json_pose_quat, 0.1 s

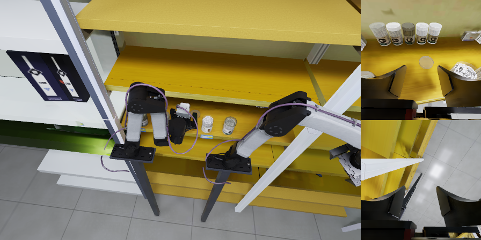R -51 -608 176, 34 -40 -85, -90 -42 -16, 78. L 209 -14 88, 99 -17 -3, -16 -98 7, 77. Camera -421 -54 841, 61 8 -79, 12 -99 0
{"right": {"position": [-0.051, -0.608, 0.176], "rotation": [0.077, 0.799, -0.535, 0.262], "gripper": 0.078}, "left": {"position": [0.209, -0.014, 0.088], "rotation": [0.081, 0.716, -0.036, 0.692], "gripper": 0.077}}

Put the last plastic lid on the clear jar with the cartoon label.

{"right": {"rotation": [0.077, 0.799, -0.535, 0.263]}, "left": {"position": [0.227, -0.017, 0.058], "rotation": [0.075, 0.741, -0.094, 0.660], "gripper": 0.078}}
